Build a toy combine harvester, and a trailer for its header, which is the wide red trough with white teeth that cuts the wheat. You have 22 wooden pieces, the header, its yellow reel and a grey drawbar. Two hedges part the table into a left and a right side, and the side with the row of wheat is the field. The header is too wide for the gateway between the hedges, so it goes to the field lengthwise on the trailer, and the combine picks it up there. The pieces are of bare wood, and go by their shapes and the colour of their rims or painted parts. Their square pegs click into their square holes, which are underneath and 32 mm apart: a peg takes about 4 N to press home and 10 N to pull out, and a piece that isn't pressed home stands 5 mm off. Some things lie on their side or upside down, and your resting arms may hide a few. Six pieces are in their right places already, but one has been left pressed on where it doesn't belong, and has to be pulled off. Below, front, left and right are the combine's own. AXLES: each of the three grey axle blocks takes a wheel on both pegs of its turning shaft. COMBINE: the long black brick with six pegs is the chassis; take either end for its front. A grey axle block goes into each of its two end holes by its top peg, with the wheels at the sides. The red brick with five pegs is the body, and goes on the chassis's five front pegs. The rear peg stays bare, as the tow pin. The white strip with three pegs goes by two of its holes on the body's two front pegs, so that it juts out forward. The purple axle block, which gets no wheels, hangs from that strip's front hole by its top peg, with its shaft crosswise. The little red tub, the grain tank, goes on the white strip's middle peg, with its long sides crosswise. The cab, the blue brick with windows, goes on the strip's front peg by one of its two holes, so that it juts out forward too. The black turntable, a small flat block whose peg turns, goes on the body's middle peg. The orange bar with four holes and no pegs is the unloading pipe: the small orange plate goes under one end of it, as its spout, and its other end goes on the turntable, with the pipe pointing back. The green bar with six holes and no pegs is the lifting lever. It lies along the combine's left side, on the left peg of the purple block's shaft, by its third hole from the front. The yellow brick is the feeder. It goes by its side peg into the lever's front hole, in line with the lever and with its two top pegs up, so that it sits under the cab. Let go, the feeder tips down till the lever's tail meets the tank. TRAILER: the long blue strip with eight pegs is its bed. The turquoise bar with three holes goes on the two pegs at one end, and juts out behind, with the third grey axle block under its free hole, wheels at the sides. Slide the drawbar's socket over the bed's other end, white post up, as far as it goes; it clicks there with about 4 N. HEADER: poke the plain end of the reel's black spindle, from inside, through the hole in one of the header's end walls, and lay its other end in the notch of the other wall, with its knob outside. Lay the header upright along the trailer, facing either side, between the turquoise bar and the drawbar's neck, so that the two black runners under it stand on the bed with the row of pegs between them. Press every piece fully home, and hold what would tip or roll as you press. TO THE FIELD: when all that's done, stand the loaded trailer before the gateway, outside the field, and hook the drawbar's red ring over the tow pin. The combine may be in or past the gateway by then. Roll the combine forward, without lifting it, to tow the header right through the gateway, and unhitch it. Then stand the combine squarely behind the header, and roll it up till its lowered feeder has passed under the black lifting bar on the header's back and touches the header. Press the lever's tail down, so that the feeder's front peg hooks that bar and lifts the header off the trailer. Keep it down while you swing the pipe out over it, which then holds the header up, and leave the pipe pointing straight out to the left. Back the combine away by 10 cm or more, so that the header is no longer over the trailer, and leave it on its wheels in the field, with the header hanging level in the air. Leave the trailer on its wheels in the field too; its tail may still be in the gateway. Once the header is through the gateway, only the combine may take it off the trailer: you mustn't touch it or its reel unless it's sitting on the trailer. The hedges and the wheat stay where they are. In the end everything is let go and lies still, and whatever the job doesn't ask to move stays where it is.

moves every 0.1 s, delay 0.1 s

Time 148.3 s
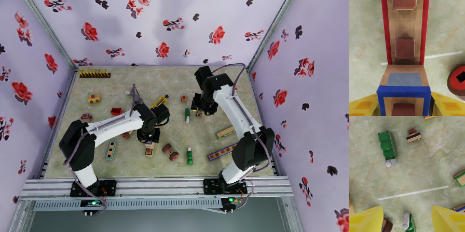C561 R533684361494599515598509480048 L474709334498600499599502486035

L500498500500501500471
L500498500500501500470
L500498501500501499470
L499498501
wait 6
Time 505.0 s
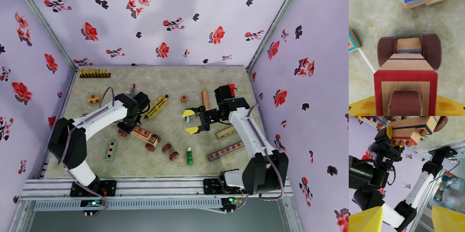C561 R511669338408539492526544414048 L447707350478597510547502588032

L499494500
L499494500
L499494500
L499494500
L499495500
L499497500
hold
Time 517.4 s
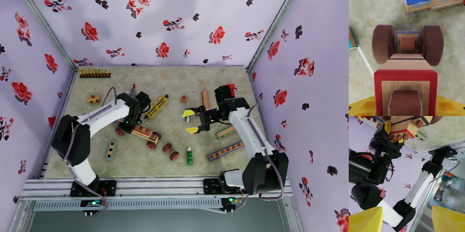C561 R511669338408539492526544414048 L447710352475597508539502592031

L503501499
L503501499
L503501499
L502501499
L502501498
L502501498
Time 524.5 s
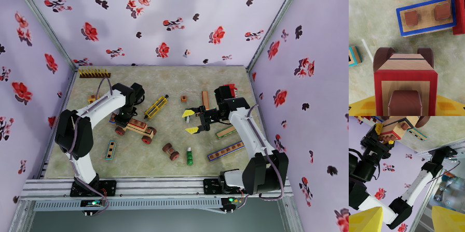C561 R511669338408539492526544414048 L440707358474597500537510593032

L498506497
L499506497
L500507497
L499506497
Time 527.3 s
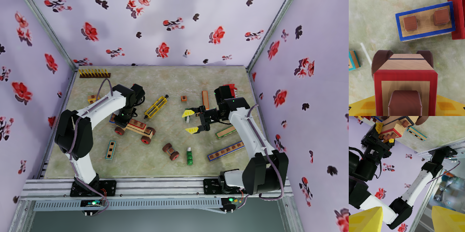C561 R511669338408539492526544414048 L440708358471596503537509593032

L511505493496499498490
L509505494496499498490
L507504494496499498490
L507504495496499498490
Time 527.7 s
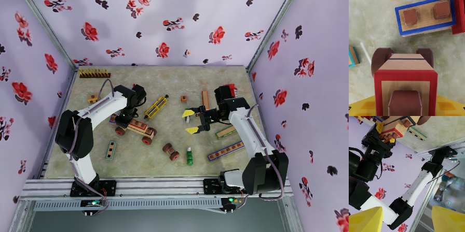C561 R511669338408539492526544414048 L441708358471596503537508593032

L507504495496499498490
L507505494496499498490
L507505495496499498490
L507505495496499498490
L507504494496499498490
L507504494496499498490
L507504495496499498490
L507504495496499498490
L507504495496499498490
L506502495497499498490
L506500496497499499490
L504497498498500499490
L503493499499500500490
L503491499
L503489500
L505488498
L507488496
L506488496
L506488496
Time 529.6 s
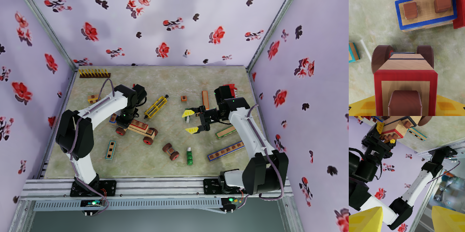C561 R511669338408539492526544414048 L442708357473596501537509592032

L506487496
L504487497
L503487499
L501487501
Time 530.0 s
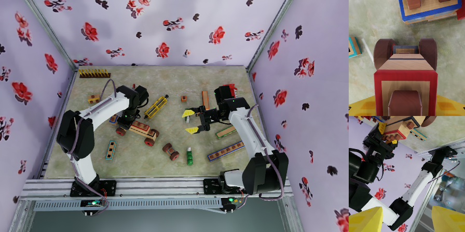C561 R511669338408539492526544414048 L444708355473596500538510592032

L500488502502499502490
L500488502502499502490
L500488502502499502490
L500488502
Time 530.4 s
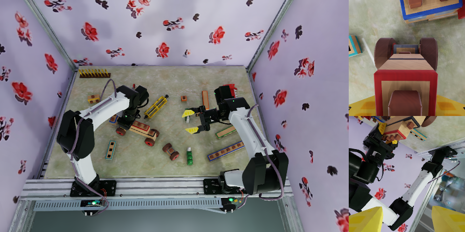C561 R511669338408539492526544414048 L444708355473596500537510592032

L500488502
L500488502
L500488502
L499489502
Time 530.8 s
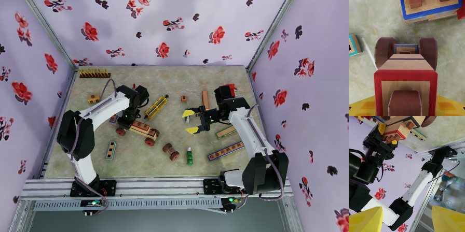C561 R511669338408539492526544414048 L445707356473596500536510593032

L498493501
L497496500
L497497500
L497497501
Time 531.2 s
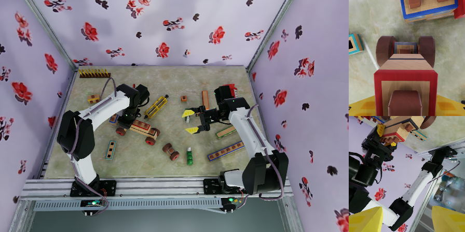C561 R511669338408539492526544414048 L445706355473596500536510593032

L497497502
L497497502
L497497502
L497497502
L497497502
L498497502
L498497502
L499498501
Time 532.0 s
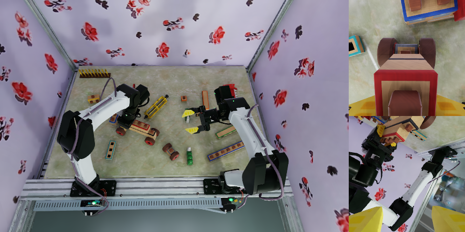C561 R511669338408539492526544414048 L444705356472596501536510593032

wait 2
L497500501
L494500502500500499490
L492501503499500498490
L493502503
L493504502
L495507501
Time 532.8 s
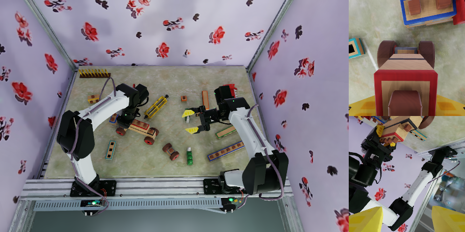C561 R511669338408539492526544414048 L443705356472596501536510593032

L497507501
L497507500
L497506501
L497506501
L497506501
L497506501
L497506501
L497506501
L497506501
L498504501
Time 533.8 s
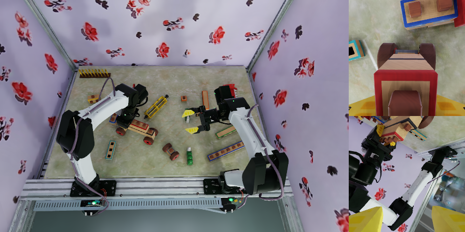C561 R511669338408539492526544414048 L442706356471596500536510593032

L501502501
L503500500
L503499499
L502499499
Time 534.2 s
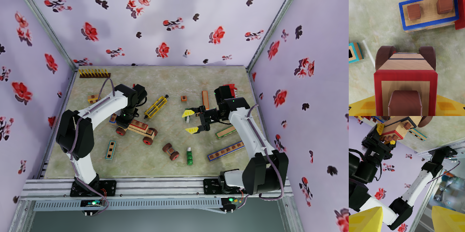C561 R511669338408539492526544414048 L442707357472596500536510593032

L502499499
L502499499
L502499499
L502499499
L502499499
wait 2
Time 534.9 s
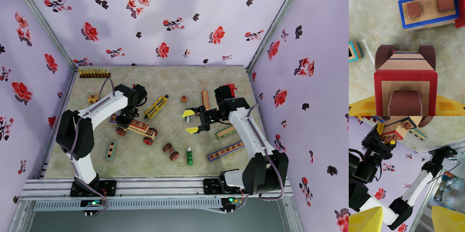C561 R511669338408539492526544414048 L442707357473596500537510593032

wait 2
L499499500
L497498501
L498498501
L498498501
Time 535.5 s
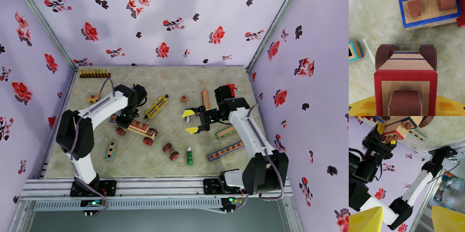C561 R511669338408539492526544414048 L442707356473596500537511592032

L498498501
L498497501
L498497501
L498497501
L498497501
L498497501
L499497501
L499497501
L499498501
L499498501
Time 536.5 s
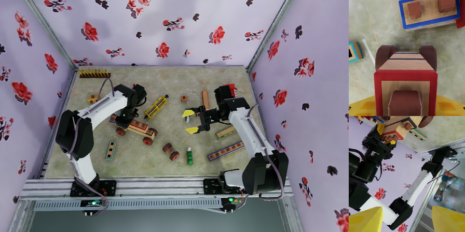C561 R511669338408539492526544414048 L442707356473596500537510592032

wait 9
L500501500
L501503501
L501504501
L500506500
L501507500499499500490
L501507499
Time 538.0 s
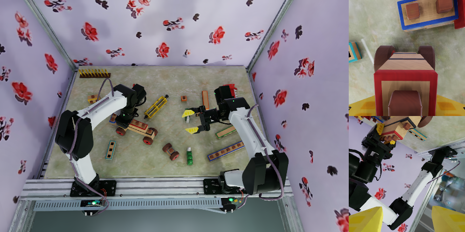C561 R511669338408539492526544414048 L442708357473596501537510593032

L500506498
L500506496498499500490
L499506495
L499504495
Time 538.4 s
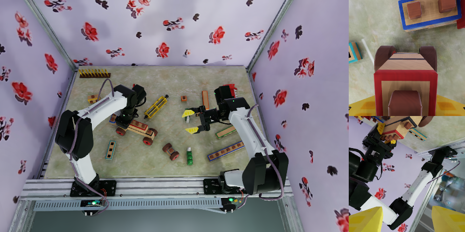C561 R511669338408539492526544414048 L442708356473596500537510593032

L499504494
L499504494
L499504494
L499504495
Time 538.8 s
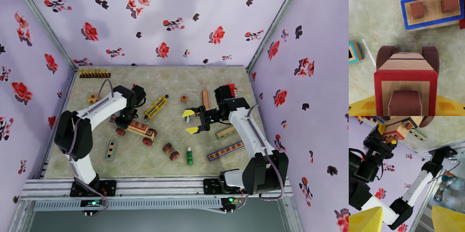C561 R511669338408539492526544414048 L441708356473596500537510592032

L499503495
L499502495
L500503496500499499490
L501504497502499499490
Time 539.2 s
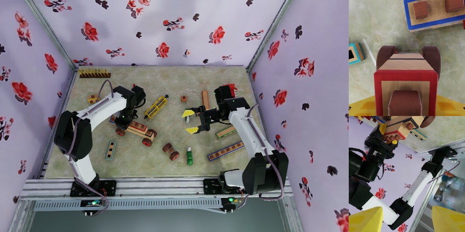C561 R511669338408539492526544414048 L441708355473596500537510592032

L501505498504499498490
L501505499505499497490
L502504501506499497490
L503504503506499497490
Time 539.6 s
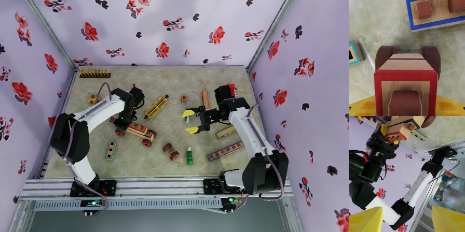C561 R511669338408539492526544414048 L440709354475597503537506593032

L504504504504499498490
L504504504
L504504504
L503503503
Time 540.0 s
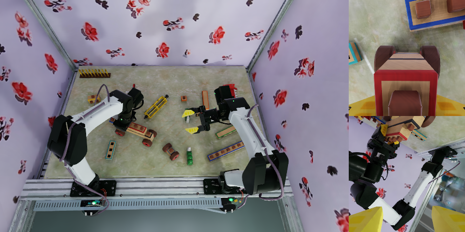C561 R511669338408539492526544414048 L441709354477597506537503593032

L503503503
L503503502
L503503502
L503504502
L503504502
L503504502
L503503502
L503503502
L503503502
L502503502
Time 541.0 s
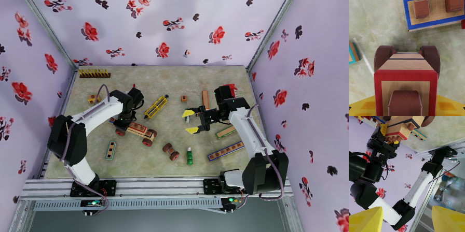C561 R511669338408539492526544414048 L441709355477597507537502593032

L502503501
L502503501
L502503501
L502503500
L502503500
L502503500
L502503500
L502503500
L501503500
L501503501
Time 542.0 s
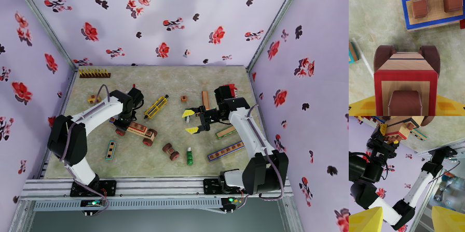C561 R511669338408539492526544414048 L441709355478597507536501593032

L500503501
L500502501
L500502500
L502507498498500500490
L503512497496500499490
L504516494494499498490
L505520491492499497490
L506522489491500497490
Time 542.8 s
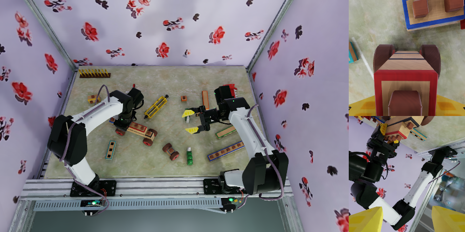C561 R511669338408539492526544414048 L441710355478597507536501593032

L507523488490500497490
L506521489491500498490
L505520489491500498490
L505520489491500498490
L505520489491500498490
L503514493494500499490
L501508497496500500490
L499503500499500501490
L498498503501500502490
L499495503
L499492502
L499492502
L499492502
L499492502
L499492502
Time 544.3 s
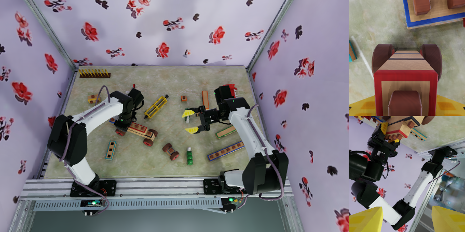C561 R511669338408539492526544414048 L441710355478597507536501593032

L499493502
L499495500
L498498499
L498500499
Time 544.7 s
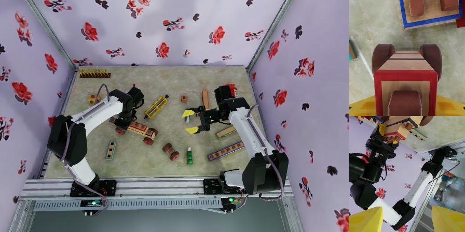C561 R511669338408539492526544414048 L442708356479597508536501593032

hold
hold
hold
L502500499500502501490
L504501498500504501490
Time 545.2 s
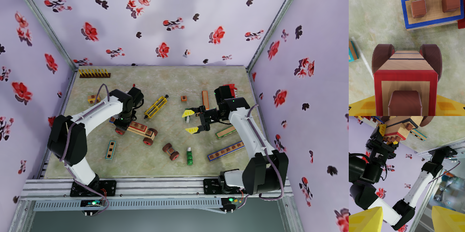C561 R511669338408539492526544414048 L441708355478597507536501593032

L506501497500507501490
L508501496500509500490
L510502495500510500490
L509502494500511500490
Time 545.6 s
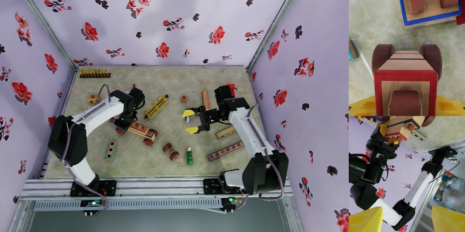C561 R511669338408539492526544414048 L442708355477597508539501592032

L509502494500512500490
L509502494501512500490
L507505495501511500490
L506507495501509500490
